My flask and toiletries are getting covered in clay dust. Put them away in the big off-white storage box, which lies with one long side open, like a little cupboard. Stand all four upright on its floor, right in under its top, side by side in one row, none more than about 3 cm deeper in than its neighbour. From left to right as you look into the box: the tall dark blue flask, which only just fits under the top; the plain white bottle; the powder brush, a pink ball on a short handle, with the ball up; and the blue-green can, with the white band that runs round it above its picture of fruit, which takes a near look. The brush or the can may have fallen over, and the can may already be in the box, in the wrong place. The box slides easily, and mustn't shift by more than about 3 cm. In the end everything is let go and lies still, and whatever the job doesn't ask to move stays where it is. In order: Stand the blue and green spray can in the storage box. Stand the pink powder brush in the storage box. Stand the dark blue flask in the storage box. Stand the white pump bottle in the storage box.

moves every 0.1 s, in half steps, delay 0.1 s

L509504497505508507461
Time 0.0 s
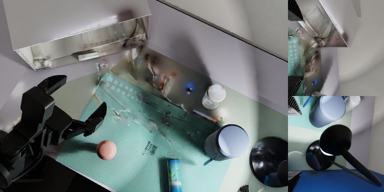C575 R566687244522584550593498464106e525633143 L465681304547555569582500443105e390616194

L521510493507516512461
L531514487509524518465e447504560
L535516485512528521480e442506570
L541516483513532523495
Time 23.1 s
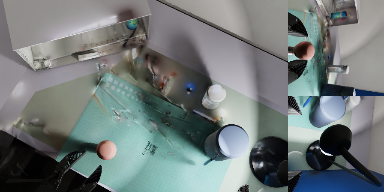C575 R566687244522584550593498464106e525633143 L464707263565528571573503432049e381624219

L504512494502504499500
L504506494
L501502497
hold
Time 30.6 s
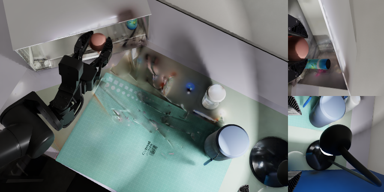C575 R566687244522584550593498464106e525633143 L467708352531528591594506466043e400640246

L521500558
L518500551
L515500535
L512502528
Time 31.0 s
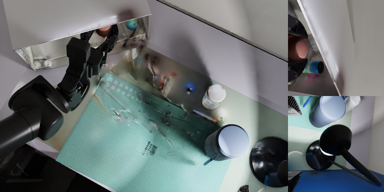C575 R566687244522584550593498464106e525633143 L470708362531527591594506466043e406642252

L511502526
L511500524
L509500520
L508502516
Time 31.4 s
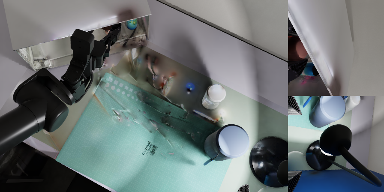C575 R566687244522584550593498464106e525633143 L472709366531527591594506466043e409642255

L506502511
L505506507
L504512505
L505512507
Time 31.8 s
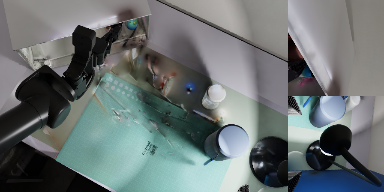C575 R566687244522584550593498464106e525633143 L472710368531527591594506467043e411643257

L505506502
L504502501
L504500499
L506500498
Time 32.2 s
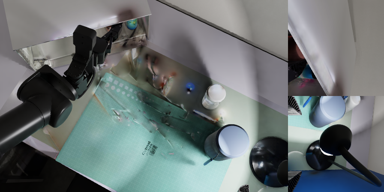C575 R566687244522584550593498464106e525633143 L472711369531528591594506467043e413643257

L506500498
L506500498
hold
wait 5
L500500500500500500524
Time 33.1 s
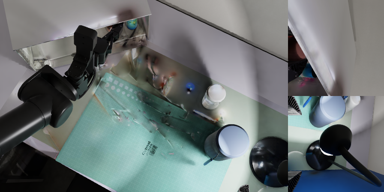C575 R566687244522584550593498464106e525633143 L473711369531527591594506466043e413643257

L500500500500500500524
L500500500500500500522
L500500500500500500510
hold
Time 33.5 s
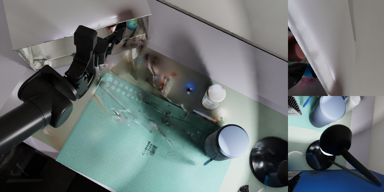C575 R566687244522584550593498464106e525633143 L473711369531527591594506466065e413643257

hold
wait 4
L492496477
L484492455
L475496437
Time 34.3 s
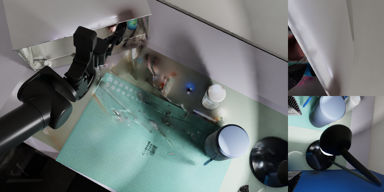C575 R566687244522584550593498464106e525633143 L472709365531527591594505467066e409642254

L474494429
L475492426
L475494424
L479494435
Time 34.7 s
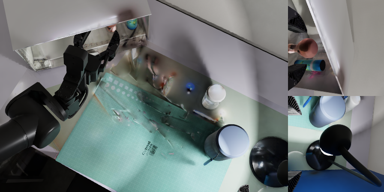C575 R566687244522584550593498464106e525633143 L467707352531527591594505467066e400640247

L500498436498506501500
L518500432498510501500
L522504430496510501500
L530506436496510501500e494496466
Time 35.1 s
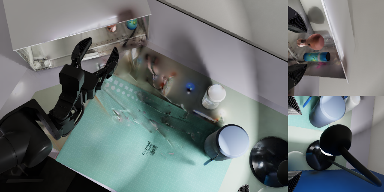C575 R566687244522584550593498464106e525633143 L470706339535528589592505462066e396638241

L540508439496510501500e504502469
L544510439496510499500
L527506463498506501500
L527506458498506501500
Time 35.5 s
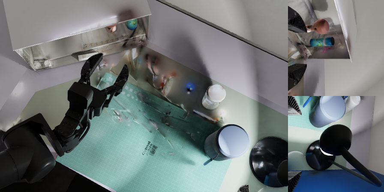C575 R566687244522584550593498464106e525633143 L477707329541529586590505456066e396638236

L535504449498508501500
L545506435496508499500
L527504456
L527504456498504501500
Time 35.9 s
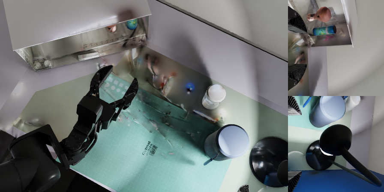C575 R566687244522584550593498464106e525633143 L485707319545530584587504452066e397638233

L532502446498506501500
L544504433497508499500
L526504454
L525504457498504501500
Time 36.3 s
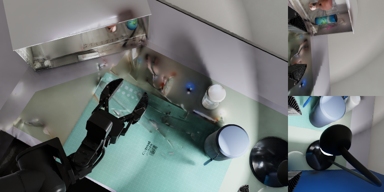C575 R566687244522584550593498464106e525633143 L492707310549530582585504448066e398639230

L530502447498504501500
L541502432496506499500
L524504455
L525502457498504501500
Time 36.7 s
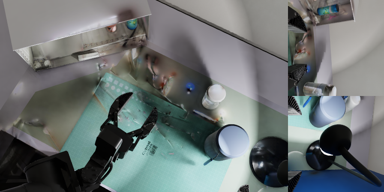C575 R566687244522584550593498464106e525633143 L498707300551531580584503445066e400639227

L532500446499506503500
L541502432496506501500
L524502455
L525502457497504499500
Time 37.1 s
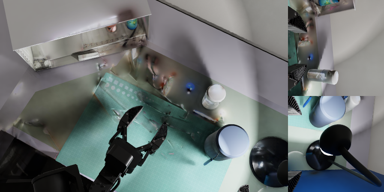C575 R566687244522584550593498464106e525633143 L505706290554532578582503443066e402640223

L530504447498506501500
L542502434498508501500
L526504454
L527504458498506501500
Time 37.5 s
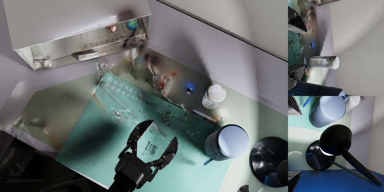C575 R566687244522584550593498464106e525633143 L511706280557532576579503439066e405640221

L538504452498510501500
L549500442496512499500e515508505
L532500465498508501500e507506514
L535498468498510501500
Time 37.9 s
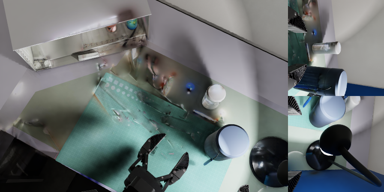C575 R566687244522584550593498464106e525633143 L519706271562533571575502434066e408641220

L541502466498514501500
L547498464497514499500
L537498474500510500500
L524500483500508500500e507506519
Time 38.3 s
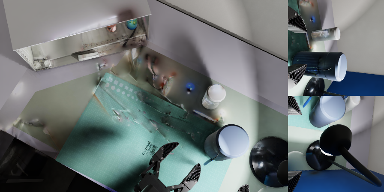C575 R566687244522584550593498464106e525633143 L527706265567534566569501428066e410642222

L519500487498508501500e503506526
L518502491500508500500
L518498491500506500500
L514500493498506501500
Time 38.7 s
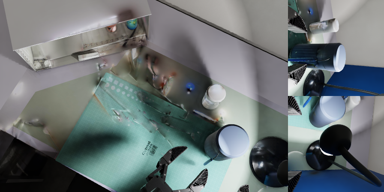C575 R566687244522584550593498464106e525633143 L531706263571534562566501425066e411643225

L514498493
L513498495500504500500
L514502493500506500500e504506524
L512502493e503506526
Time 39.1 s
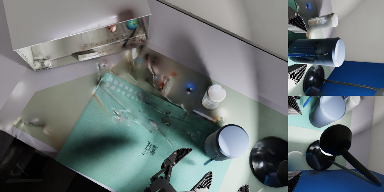C575 R566687244522584550593498464106e525633143 L534705262573534560564500423066e412644226

L506502498
hold
L496504501
L496504501
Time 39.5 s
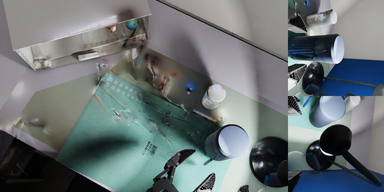C575 R566687244522584550593498464106e525633143 L535705261574534559562500422066e413644228

hold
hold
hold
L508504505500502500539
L517508511500502500539
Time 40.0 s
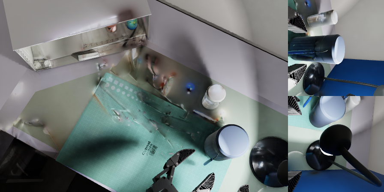C575 R566687244522584550593498464106e525633143 L535706261574534558562500422074e414645229

L526510518500500500531
L532510523500500500513
L536512529
L539516533e544510529
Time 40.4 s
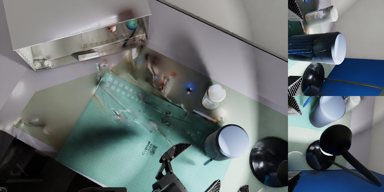C575 R566687244522584550593498464106e525633143 L541709265574535558561501421105e419646231

L540516534e548510532
L543514531
L530506517
L523506517
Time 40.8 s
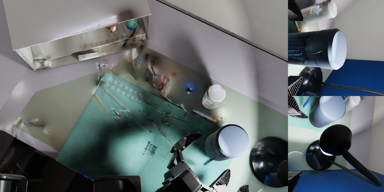C575 R566687244522584550593498464106e525633143 L548712271574534558562501421105e427647235

L524510519
L527506522e534502528
L516502514e521500529
L516500509
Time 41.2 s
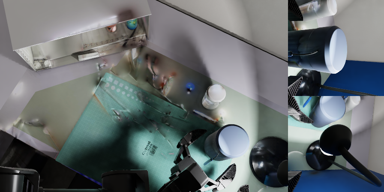C575 R566687244522584550593498464106e525633143 L551713274574534558562500422105e432648238

L513506508
L515504507
L514502510
L514502510e520498520
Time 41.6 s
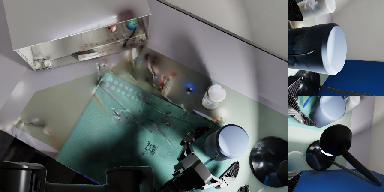C575 R566687244522584550593498464106e525633143 L553715275574535558561501421105e435648240

L514502510e521498524
L515498505
L507500502
L504498499
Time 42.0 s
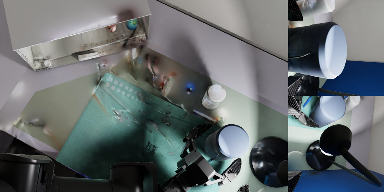C575 R566687244522584550593498464106e525633143 L555715277574535558562501421105e437647243

L503498497
L503498497
L503498497
L503498497
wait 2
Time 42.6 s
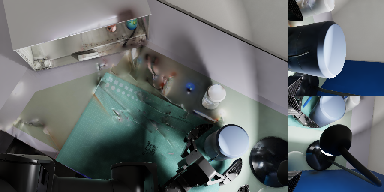C575 R566687244522584550593498464106e525633143 L555715277574534558562501421105e438647243

hold
hold
L500500500500500500460
L500500500500500500460
L500500500500500500460
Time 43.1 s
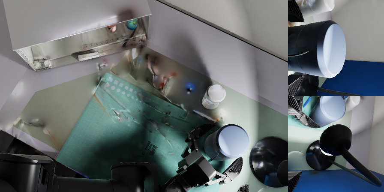C575 R566687244522584550593498464106e525633143 L555715277574534558562501421086e438647243

L500500500500500500460
L500500500500500500460
L500500500500500500460
L500500500500500500460
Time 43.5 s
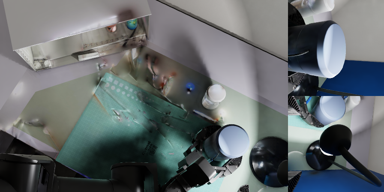C575 R566687244522584550593498464106e525633143 L555715277574534558562501421076e437647243

L488482507500494500490
L474464511500490500490
L455468523501484497490
L443480531501478496490
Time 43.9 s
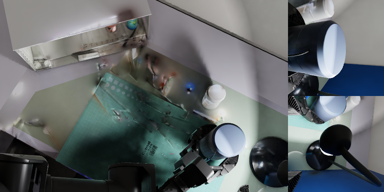C575 R566687244522584550593498464106e525633143 L551713278570535562565501424076e433647243

L434494535499476498490
L434494535499476498490
L436492536501474497490
L434494535501474497490e477498502
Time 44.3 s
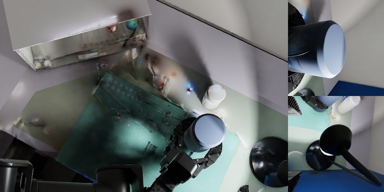C575 R566687244522584550593498464106e525633143 L536712286557535574579501438076e426647241

L461492521501486497490e484498510
L463492522501488497490
L453488530501480497490
L432494535502474499490
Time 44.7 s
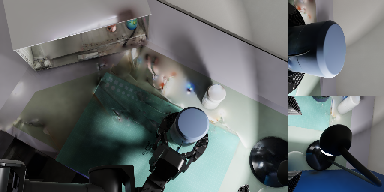C575 R566687244522584550593498464106e525633143 L526712290548535581586501449076e423647241

L459496521501486497490
L461494522501486497490
L445492530501480497490
L430494536500474500490
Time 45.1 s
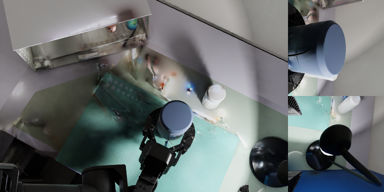C575 R566687244522584550593498464106e525633143 L515712295537535586592501460076e420647240

L458496524500484500490
L461494522501486497490
L445494530501480497490
L428496537502474499490
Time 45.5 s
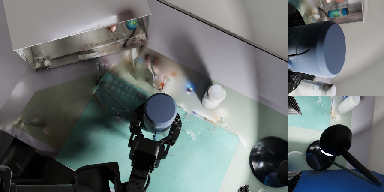C575 R566687244522584550593498464106e525633143 L505712300525535590596501473076e418646239

L459494523502484499490
L461494522502486499490e491498510
L443496529500480500490e488498509
L433494537502476499490
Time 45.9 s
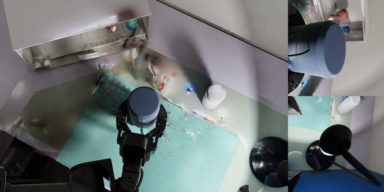C575 R566687244522584550593498464106e525633143 L494713304513535593599502486076e416646238

L462492524501484497490
L459496523501486497490
L443496529502480499490
L426496537503474501490
